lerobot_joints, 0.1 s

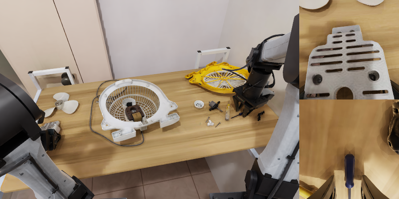R joints -17 110 72 -53 -1 50, 322 -317 17, -1 1 -100, -92 -40 0, 31. L joints 56 89 32 -8 36 46, 244 404 16, 69 -4 -72, 1 -100 7, 72. Camera -140 38 538, 73 0 -68, -4 -100 -4
{"right_j1.pos": -16.8, "right_j2.pos": 109.7, "right_j3.pos": 71.8, "right_j4.pos": -52.8, "right_j5.pos": -0.5, "right_j6.pos": 49.7, "right_grip.pos": 32, "left_j1.pos": 56.2, "left_j2.pos": 88.5, "left_j3.pos": 31.8, "left_j4.pos": -7.5, "left_j5.pos": 36.4, "left_j6.pos": 45.5, "left_grip.pos": 74}

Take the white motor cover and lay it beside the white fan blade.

{"right_j1.pos": -16.8, "right_j2.pos": 109.8, "right_j3.pos": 71.0, "right_j4.pos": -51.7, "right_j5.pos": -0.1, "right_j6.pos": 50.3, "right_grip.pos": 26, "left_j1.pos": 56.8, "left_j2.pos": 88.7, "left_j3.pos": 32.0, "left_j4.pos": -7.3, "left_j5.pos": 36.8, "left_j6.pos": 45.4, "left_grip.pos": 100}
